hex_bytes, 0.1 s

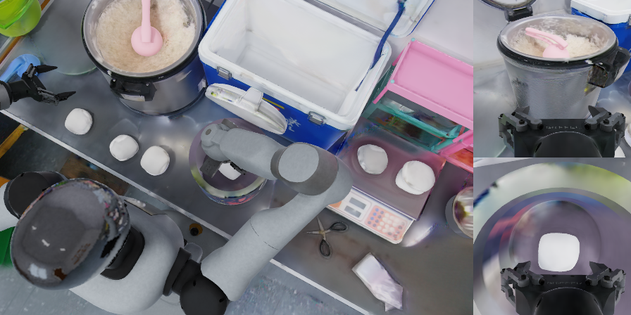R -18 1301 332, 7 99 8, -80 1 60, 101. L -508 1110 539, 64 58 51, 63 -1 -78, 102. Camera 1397, 0 97 26, 100 0 0

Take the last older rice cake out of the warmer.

80481089D7F280884F000800800800800800800000
